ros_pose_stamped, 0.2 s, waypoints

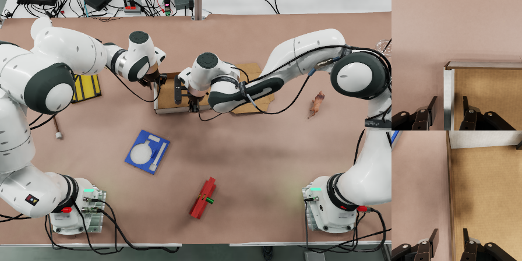R 391 47 52, 0 21 -98, 100 4 0, 40. L 512 226 28, -1 0 -100, 10 -99 0, 40. Camera -91 14 1037, 34 1 -94, 0 -100 -1
right_pose: {position: {x: 0.3910, y: 0.0474, z: 0.0523}, orientation: {x: -0.690, y: -0.716, z: -0.074, w: 0.075}}
right_gripper: {position: 0.0396}
left_pose: {position: {x: 0.5125, y: 0.2262, z: 0.0277}, orientation: {x: -0.999, y: -0.051, z: 0.003, w: 0.000}}
left_gripper: {position: 0.0401}

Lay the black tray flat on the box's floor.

right_pose: {position: {x: 0.3903, y: 0.0446, z: 0.0870}, orientation: {x: -0.689, y: -0.717, z: -0.072, w: 0.077}}
left_pose: {position: {x: 0.5118, y: 0.2293, z: 0.0637}, orientation: {x: -0.999, y: -0.052, z: 0.002, w: 0.000}}
